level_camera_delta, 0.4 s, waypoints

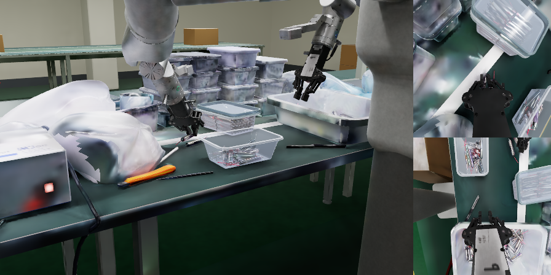R 251 184 1018, -36 91 -22, -51 0 86, 20. L -40 289 1033, 30 80 52, 94 -18 -28, 11. Camera 315, 0 28 96, 100 0 0

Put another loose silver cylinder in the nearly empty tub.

R500500500500500500501 L496485503501500500489
